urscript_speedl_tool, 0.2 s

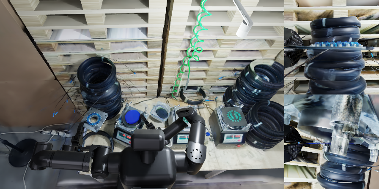R -4 1228 633, -54 13 83, -23 -97 1, 3. L -458 1193 549, 7 0 100, 0 100 0, 4. Camera 1518, 0 82 57, 100 0 0

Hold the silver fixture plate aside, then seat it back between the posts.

speedl(in_tool([0.001, -0.001, -0.002, 0.00, 0.00, 0.00]), a=5) # right
rq_move(227) # right
speedl(in_tool([0.000, 0.000, 0.000, 0.00, 0.00, 0.00]), a=5) # left
rq_move(255) # left
